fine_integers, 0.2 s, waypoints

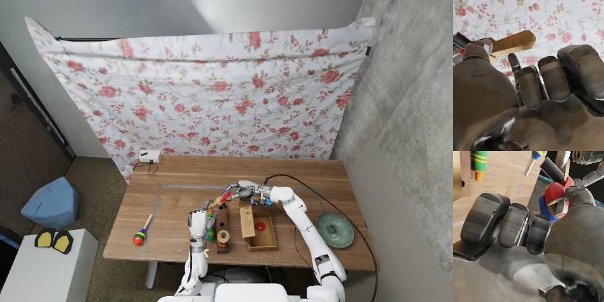R 515 52 307, -45 84 -30, -82 -25 51, 31, tips -58 -143 234, -56 -183 235, -29 -144 135, -8 -146 131, 11 -151 124. L 479 119 291, 86 -32 -39, 50 52 69, 29, tips -68 146 223, -67 184 223, -32 151 125, -12 153 123, 9 160 116. Camera -103 62 1332, 67 0 -75, 0 -100 0
51463,5234,30657,-15780,17025,16418,3066,-5809,-14254,23417,-5585,-18333,23504,-2898,-14359,13464,-767,-14608,13063,1125,-15140,12398,47875,11934,29056,11242,16338,3229,2908,-6788,14646,22307,-6749,18386,22334,-3180,15086,12545,-1188,15333,12295,876,16016,11585

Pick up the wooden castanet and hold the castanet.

51121,4970,30710,-16473,16762,15961,0,-5837,-14206,23429,-5566,-18284,23493,-2902,-14368,13453,-764,-14602,13069,1125,-15140,12398,45213,12932,30075,11509,16410,2935,3226,-6788,14648,22306,-6729,18339,22323,-3181,15089,12541,-1188,15333,12295,876,16016,11585
